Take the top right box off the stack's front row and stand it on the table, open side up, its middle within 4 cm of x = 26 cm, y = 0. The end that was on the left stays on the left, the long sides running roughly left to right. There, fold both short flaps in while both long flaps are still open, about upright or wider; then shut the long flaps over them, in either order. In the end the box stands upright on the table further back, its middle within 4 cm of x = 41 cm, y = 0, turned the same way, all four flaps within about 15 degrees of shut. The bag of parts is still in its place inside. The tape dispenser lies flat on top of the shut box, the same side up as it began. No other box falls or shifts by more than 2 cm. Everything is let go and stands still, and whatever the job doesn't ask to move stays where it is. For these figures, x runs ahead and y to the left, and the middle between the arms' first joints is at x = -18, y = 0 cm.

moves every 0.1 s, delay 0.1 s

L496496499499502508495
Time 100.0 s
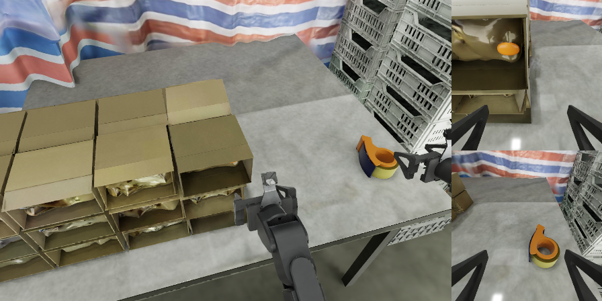C547 R623647389473533590596502528099e665661280 L515651359477538589597501524099e533660243

L491493498499503516495
L489490497499504520490
L489489496498504520493
L492489497499505520491
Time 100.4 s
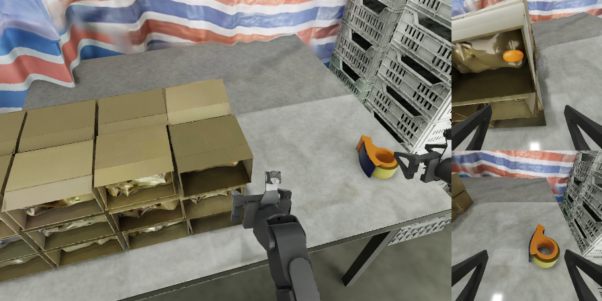C547 R623647389473533590596502528099e665661280 L512648358472535589595522521089e527659242

L492488497499505520494
L491490497498505520491
L491488497499505520494
L491489497499504520491
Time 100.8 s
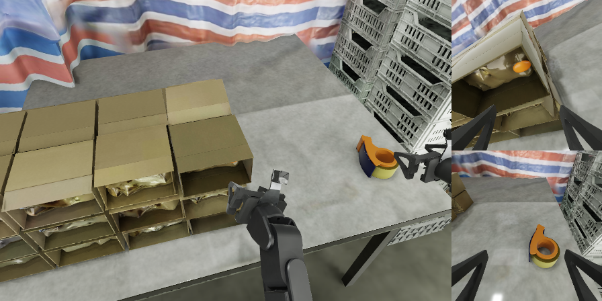C547 R623647389473533590596502528099e665661280 L508644358468527591586549515078e518655240

L492489497499504520494
L493491497498505519490
L492491497498505519493
L491490497498505520491
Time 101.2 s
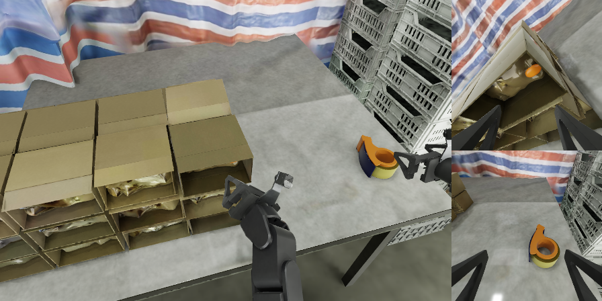C547 R623647389473533590596502528099e665661280 L504639357466519592570571511065e509651238

L492491497498505520494
L492490497498505520491
L492491497498504519494
L492491498498504520491
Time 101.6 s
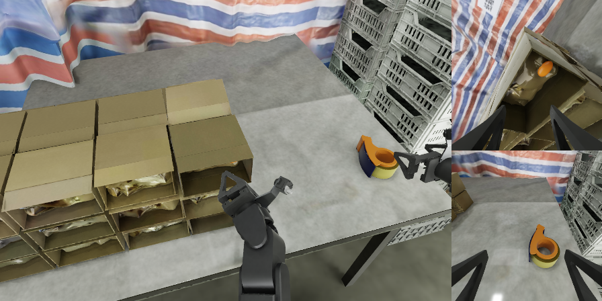C547 R623647389473533590596502528099e665661280 L499635357467511594547588506054e500645237

L492491498498505519494
L491492498498505519490
L489492498498504520493
L491494499497504519491
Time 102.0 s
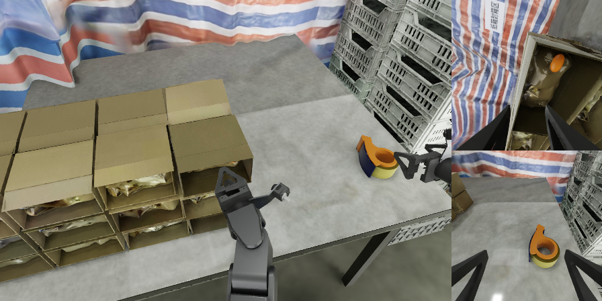C547 R623647389473533590596502528099e665661280 L496630356471503596521598504041e492638235

L489495499497504520494
L492499499497502512500
L495503499498500503500
L500504500
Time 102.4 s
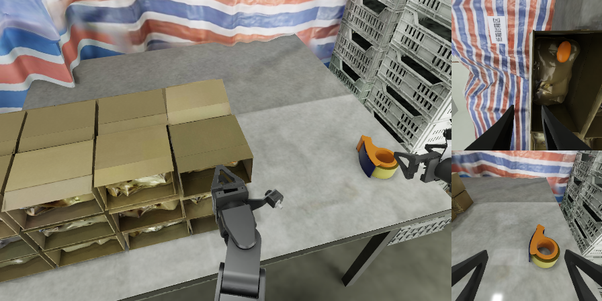C547 R623647389473533590596502528099e665661280 L493627356475499597500600501034e485631234

L500504500
L499505500
L499505500
L499504500
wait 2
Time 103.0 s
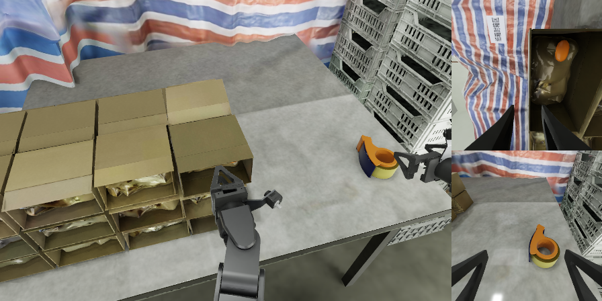C547 R623647389473533590596502528099e665661280 L493628356474499597500600501034e485631235

hold
L497501514500500500493
L494501529500500500493
L494498527
L492496527501500500494
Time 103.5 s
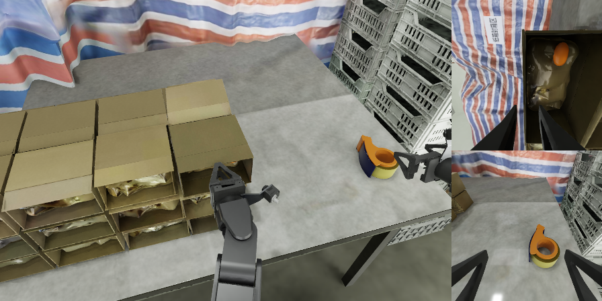C547 R623647389473533590596502528099e665661280 L492629362475500597501600500027e485633240

L491499531500500501494
L491496527
L494495519
L496500515
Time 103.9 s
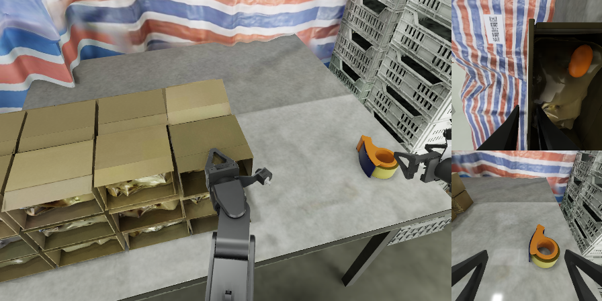C547 R623647389473533590596502528099e665661280 L490628371475500597501600500021e486634249

L496499516
L497495514
L498496508501500501479
L499497504501500501479
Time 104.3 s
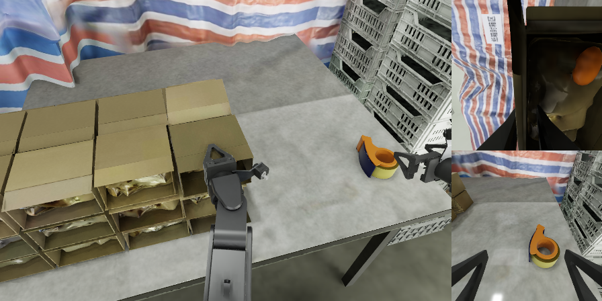C547 R623647389473533590596502528099e665661280 L488629375475500597500600500015e486635253

L500497502500500500492
hold
hold
hold
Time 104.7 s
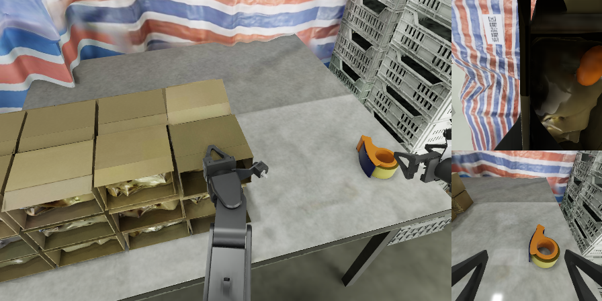C547 R623647389473533590596502528099e665661280 L488628376475500597500600500003e486634254

L502490500
L503481498
L511472496
L518463494503501501498
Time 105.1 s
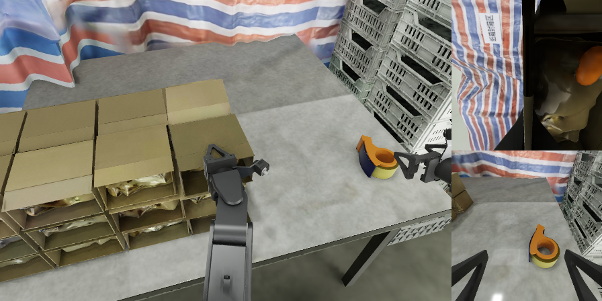C547 R623647389473533590596502528099e665661280 L489628376474503596502600497003e486634254

L514466496505502502498
L507472498506502502498
L499483499503500502498
L498486499503500502498
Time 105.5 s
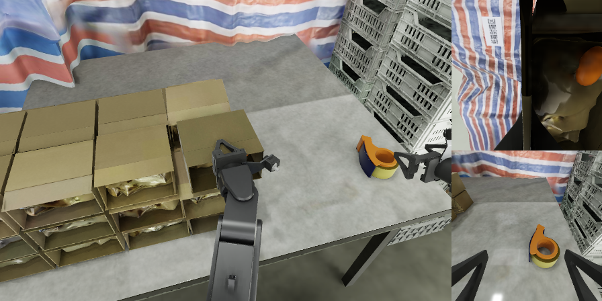C547 R623647389473533590596502528099e665661280 L494623375475503597502600497003e485634255

L498484499504500502498
L498485499503500502498
L499488499
L499490499
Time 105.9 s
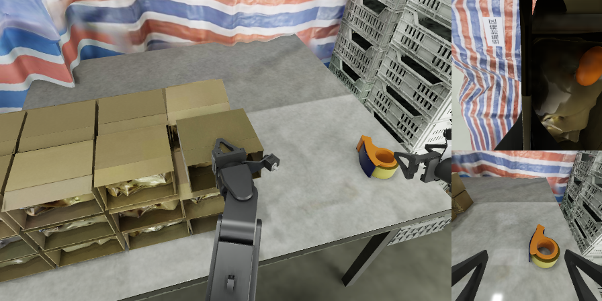C547 R623647389473533590596502528099e665661280 L493621375475502597501600498003e485633255

L499495500
hold
hold
hold
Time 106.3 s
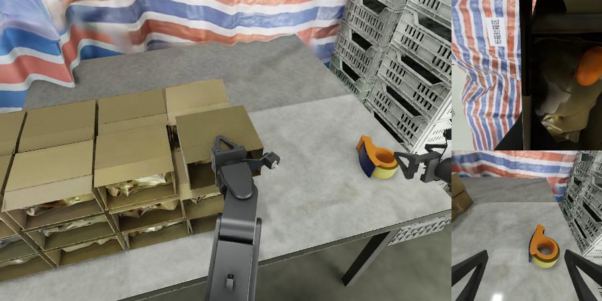C547 R623647389473533590596502528099e666661280 L493619375475501597500600499003e484633255

hold
R499501500499494498494 L513494500493500498498
R498503499498487496494 L526487501486500496498
R504502501499490495500 L529476502493502498498
R505502503499491495494 L534475504495503498498
R498503502498487497494 L538493504487502495498
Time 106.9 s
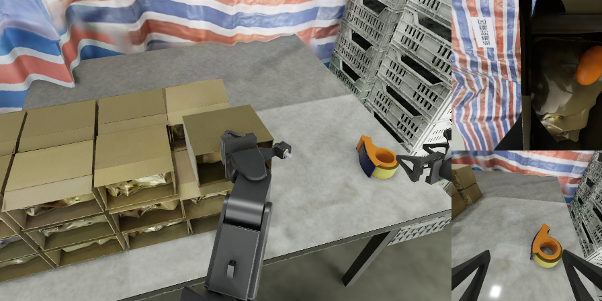C547 R622647387461536585591499542092e674659282 L499615374473517595503598483002e483631262

R503504504499490496500 L536492506491502496498
R505505505499492495493 L538487509494502496498
R500505502497489496493 L538497507489501496498
R502504504498489495500 L540497510491502495498
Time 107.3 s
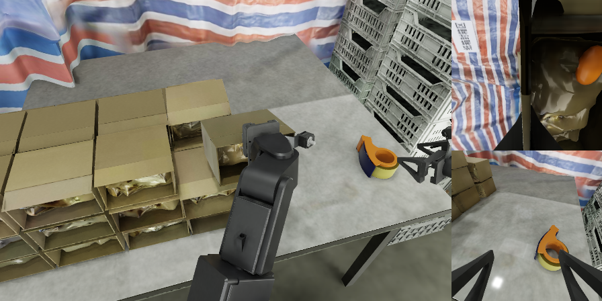C547 R621648387449539577583497556081e681656286 L511614375474535590507594466002e488632276

R503504505499490495494 L539496511490502494498
R500506502497489496494 L535501509487500495498
R501507502497489496500 L536501512489500495498
R503505504498489495494 L539502512488502495498e469447530
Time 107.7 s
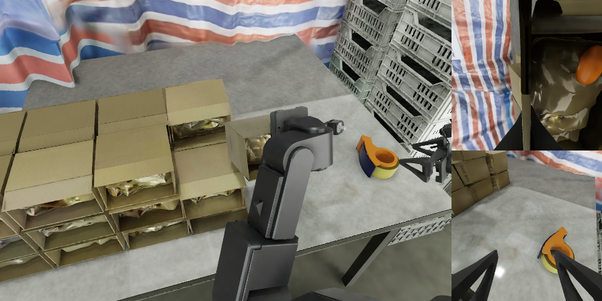C547 R620649387439544567572494569073e689652293 L525611377477549584512587452002e497632293

R502506504498489495494 L539505510485502496498e430394528
R501506504498490495500 L521508504484500506498e435381528
R502506503497489496493 L520515505482498504498e471398533
R501506502497487495493 L531521507481500502498
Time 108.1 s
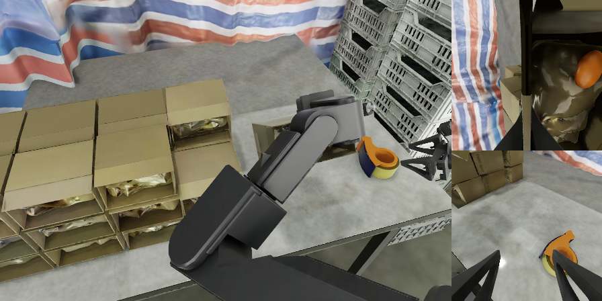C547 R619650386431548555559493581065e695647299 L540610380483564575520577439002e485605305

R504506505498491495500 L527518507486502502498
R503505505498490496494 L523523507487501499498
R501507501497487496494 L522530506485500497498
R504506505498491495500 L518528507487500498498e516488519
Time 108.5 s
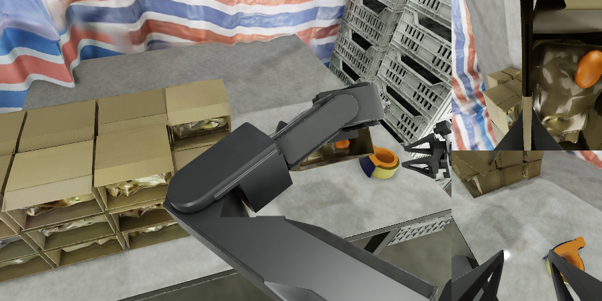C547 R618651385425553540543492590055e699641307 L550616381486578561520562424002e487587315

R505505506498493496493 L515530506488500498498e514488517
R502505502497490496493 L508533506489499500498
R503506504497489495500 L510541505487499499498
R505503506499495497500 L510532501490500498498e512495512
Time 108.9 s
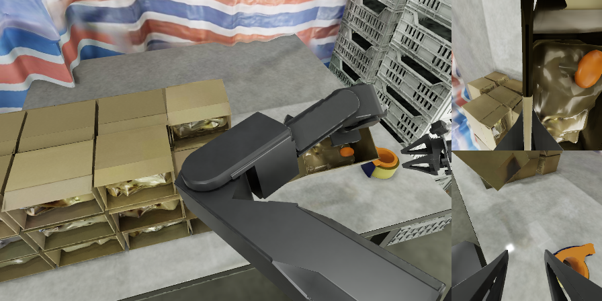C547 R618652385423557527528492596046e701636314 L555626383488587548522550416003e492584320

R504504505498496497494 L509535500489500498498e512493512
R502505501498491496494 L505538500488500501498
R503505504498490496500 L507538507488498499498
R505500508499495498500 L510530502490500498498e517497513
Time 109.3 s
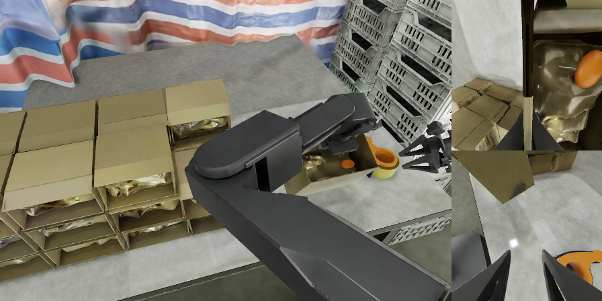C547 R617653385422561516515493599040e702633319 L558638383491593536523537410002e496583324

R505504504498495497493 L509535500490500498498e518497513
R503506501497491496493 L505540500488500500498
R502504504498490496500 L508539506487498499498
R504501507499495497500 L508530503491499499498
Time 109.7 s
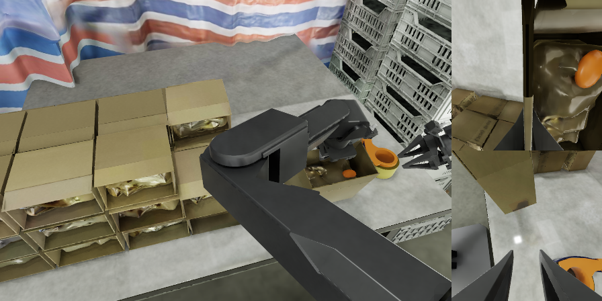C547 R617654384423564506502494600033e701629325 L561649383495597522524523406003e502583328

R505503505498495497494 L508536499490499499498
R504505501497492496494 L508544496487500498498e525512512
R503503505498493496500 L509547498486499498498e530513514
R503501505499495497500 L507537498489500500498
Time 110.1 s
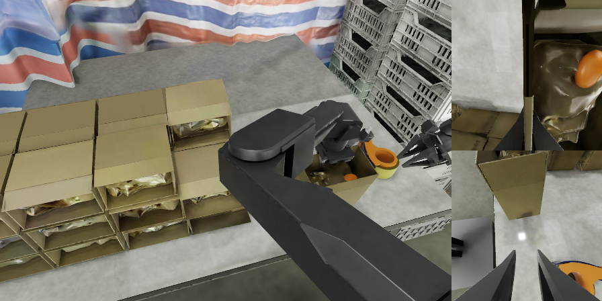C547 R617654385426567496490496599027e699625332 L565659385499599510524510403003e509585332

R503504503498493497493 L503530499493498500498
R502504502497491497493 L501528497495498500498
R501502506497493497500e494481520 L503528494496499500498
R499502504498494497500e495483517 L504525493496500500498
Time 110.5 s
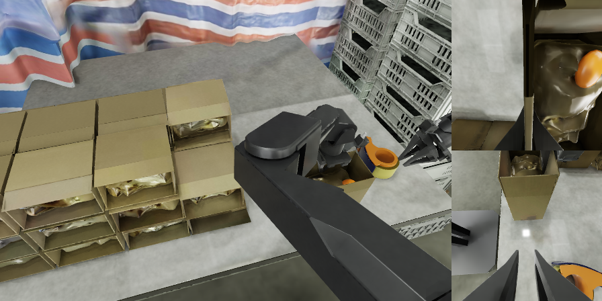C547 R618655385429569486479498598019e697621337 L565666386500600504526504403003e515588334

R502504502499497497500 L505522493496501501498
R503504503 L504519494497501501498
R503503502 L504520494
R502503502e504492503 L504520492
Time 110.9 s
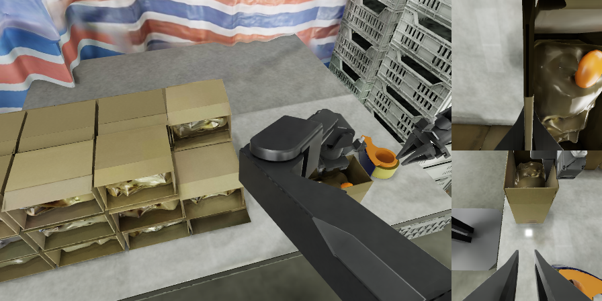C547 R617655385431570482474500597019e696617341 L566670386500600503526503403003e517590335

R502503502e505490503 L504521492
R506501502 L505517493
R503498503 L504514493
R500499501 L504512493
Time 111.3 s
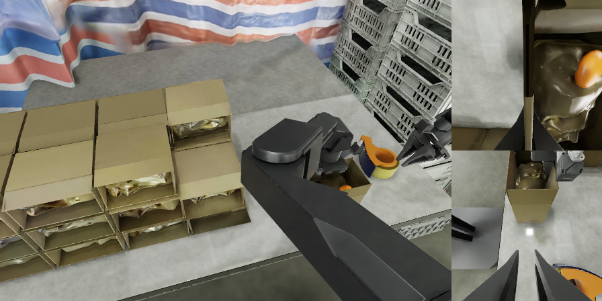C547 R618656385432570481474500597019e697615342 L566673386500600502526502403002e518591335

L504512493
L504512493
L504512493
L504509494
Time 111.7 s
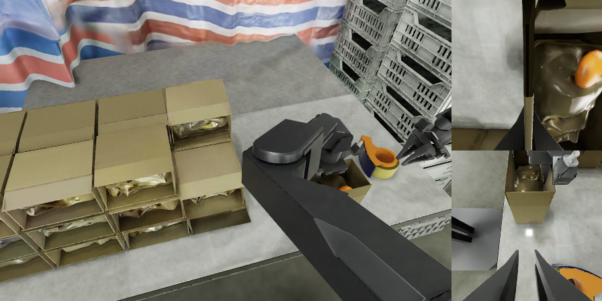C547 R617655385431570482475500597019e697615342 L566674386500600502526502403002e518592335

L502504497
hold
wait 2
L500500500500500500514
L500500500500500500514
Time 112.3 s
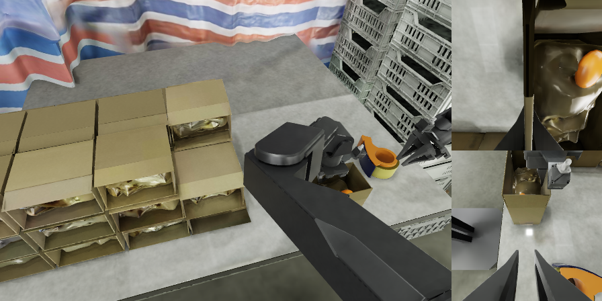C547 R618656385431570482475500597019e697615342 L567675384500600500525500403003e519593335

L500500500500500500511
hold
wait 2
L497486500501500498505
L495471500501500495505
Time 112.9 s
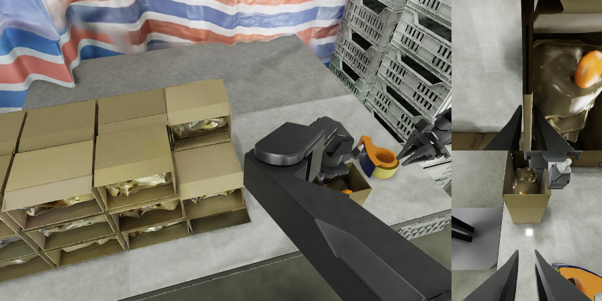C547 R618656385431570482475500597019e697615342 L567675384500600500525500403015e518592335

L494462499502500494500
L485455504504499494505
Re503491503 L488455501504500492505
Re504489504 L489461499504501493500
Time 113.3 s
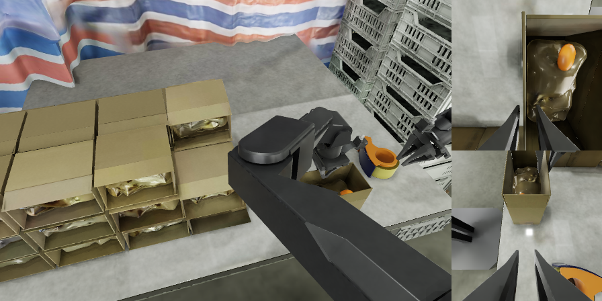C547 R617656385431570482475500597019e697615342 L565664383508600501525499403021e510588332

R494502497 L483473491505501489500
R482504494 L478481484506500484500
R475506490 L468490477505499483500
R470508488 L468497473504500483500
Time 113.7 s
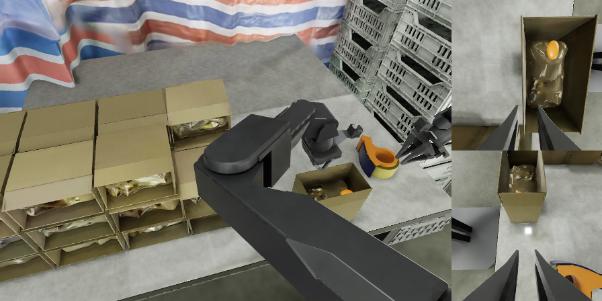C547 R617656387432571484477500597019e697613343 L559654380526596508525501403022e497585324

R471510487 L474502470503501483500
R473511487499499501500 L476500471503500483500e467517457
R482509488e495502502 L483498483502499491500e480512471
R481508488e494501503 L486504486502499490500
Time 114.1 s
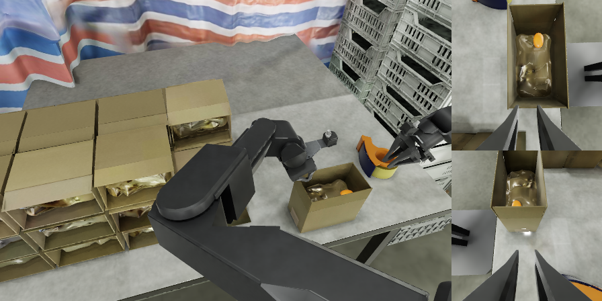C547 R608658385431571484477499597019e693616344 L548654371547587512524500403022e482590309

R481509490 L493504487504502486500
R483505492 L489507487501499490500
R483503491 L486513493500497495500
R486503493 L494511500502498495500
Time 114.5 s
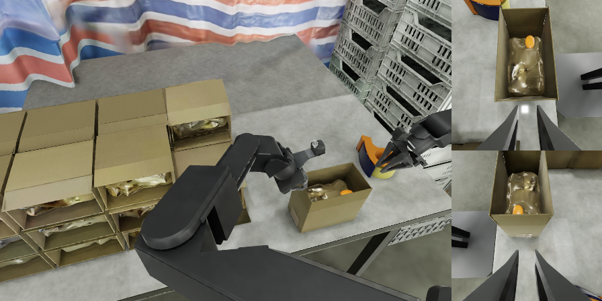C547 R604661383432571484477500597019e691617344 L546656367560579514522500403022e478594302

R487504493 L498512499501498495500
R487504492 L499512498500499496500
R489504492 L499509499500500496500
R490504492 L499508501501499496500
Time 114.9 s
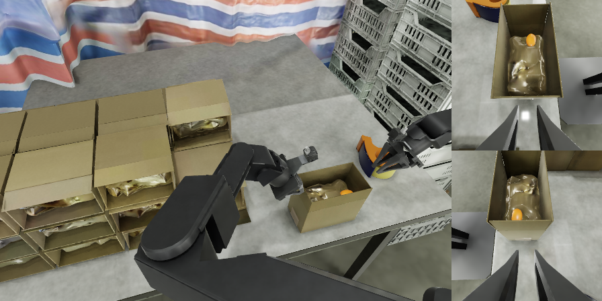C547 R601661383431571484477499597019e690617345 L545660367564575516523501403022e478597300

R489505492 L500508501500499497500
R489505491 L501509499500500497500
R490505491 L501507500500500497500
R492505492 L500504499
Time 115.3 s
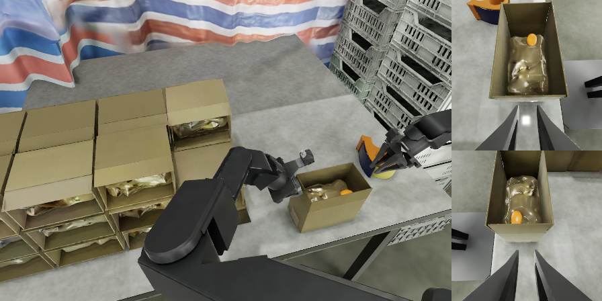C547 R600661383431571484477499597019e689618345 L545663367567572517523501403022e479599300

R493504493 L499502500
R493504493
R493504493
R493504493
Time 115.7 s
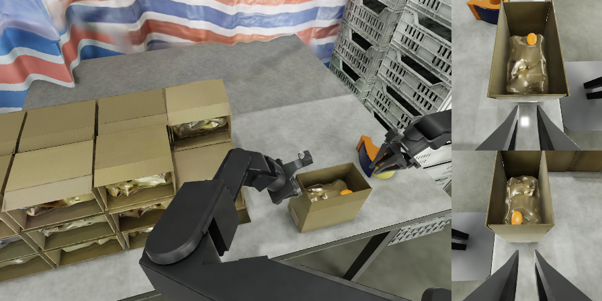C547 R600661382432571484477499597019e689618345 L545663367568571517523500403022e479600300

R494502494
R497501497
hold
hold
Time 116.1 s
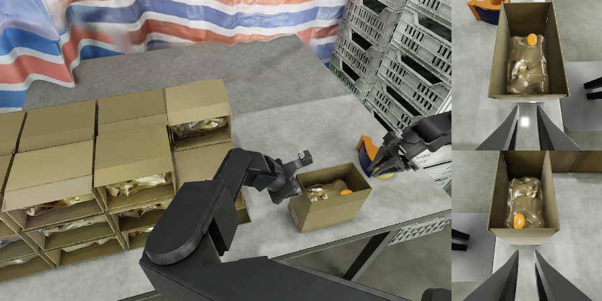C547 R598662381431571483476500597019e688619345 L545663367568571517524500403022e479600300

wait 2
R488501496 L506501499500499500500
R475502493 L512502499
R469504488 L522504500
R472505489 L530504503
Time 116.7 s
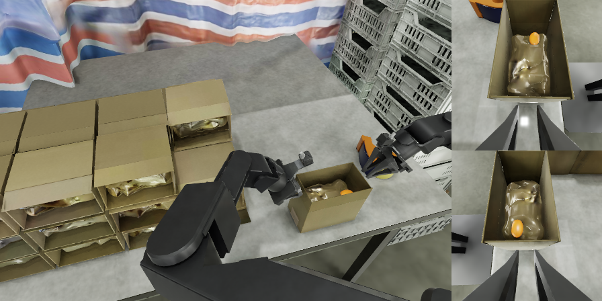C547 R592663380431571484477500597019e685620346 L546665368567572518526500403022e480601300

R482511494 L528508502
R487515496 L521512500
R492518498 L510517499
R497521500 L505520499
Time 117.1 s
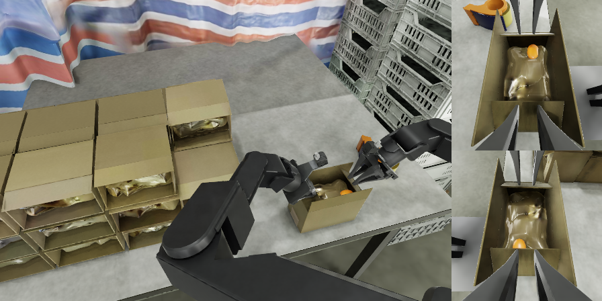C547 R584666376431570483474498597019e679624346 L556667369569570518524501403022e484605304

R502518503 L501517499
R504514504 L499513498
R505487506499501499493 L497485496500499501490
R505463508499501499493 L498462494499499501490
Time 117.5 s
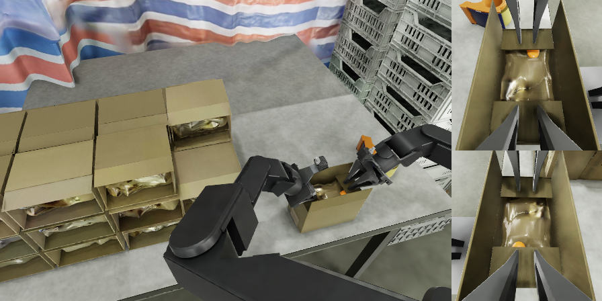C547 R583670376431570482475499597018e677625346 L557671370569570518525500403020e485606304

R500453520501500500492 L501451483502502501490
R497451534503500501500 L502450479504501501500e478485478
R493470542 L510465470504502500500e483496475
R493495544500503498500 L516484464503503499500
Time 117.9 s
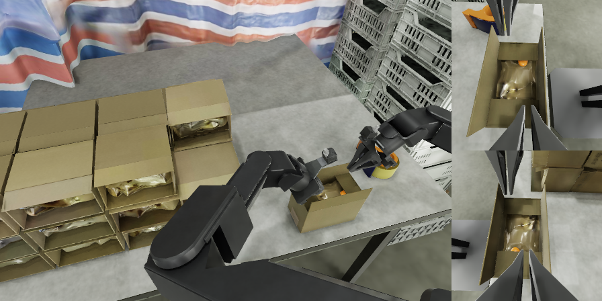C547 R581654381430569481473499596007e676619351 L558657364568571519527499404007e480603299

R490507541499503498500 L517501458
R494520529498503499500 L510516468
R501531521498504499500 L504528481
R505521514498504499500 L500523490
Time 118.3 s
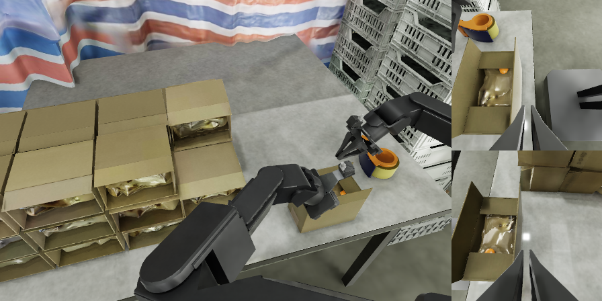C547 R576659392431570481472498596007e666615356 L563658353569570519524502403007e477606293

R507512497498503499500 L494517506
R508508483 L492510523
R507506483 L492507522
R512505485 L491501524502498502500
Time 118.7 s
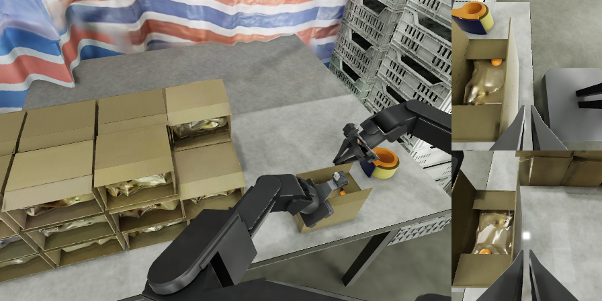C547 R577664389432571482474499596007e666618354 L563666354569570516524498403007e479609293

R511500489 L491499523
R510497487 L490500525
R508504489 L493502520
R507508494 L494505514
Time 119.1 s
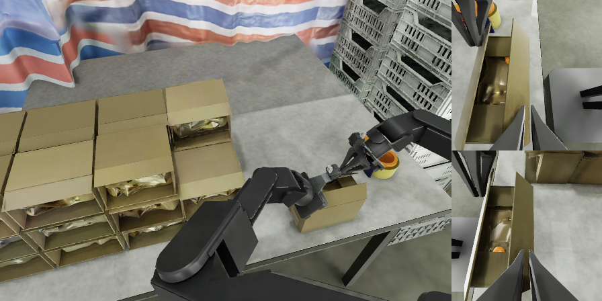C547 R579666383432571482474499596007e671622351 L561667360569570517525499403007e482609297

R506507499 L494506510
R506504502 L495504507
R506505503 L496504505e503503502
R506506503 L497505504
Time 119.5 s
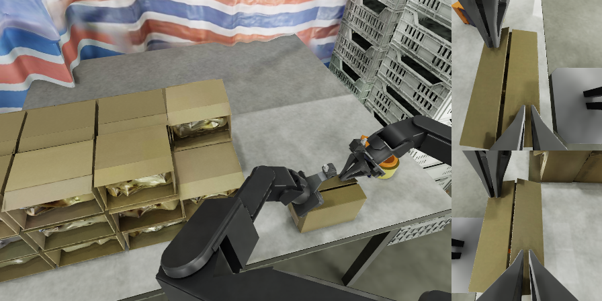C547 R579668381431570481473499596007e671624349 L560670362569570518525500403007e483610299

R506507503 L498504506
R506509502 L498508502
R506506503 L498507500
R506504504 L499506499
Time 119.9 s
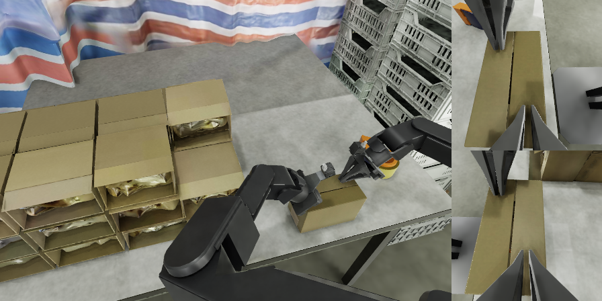C547 R579670381431570482473498596007e672624349 L560670364569570519525501403007e484611299

R506504504 L499506499
R506504504 L499505499
R507504504 L499505499
R507504504 L499505499
R505503503 L499504499
R504503503 L499504499
R504503503 L498504499
R503503502 L499504499
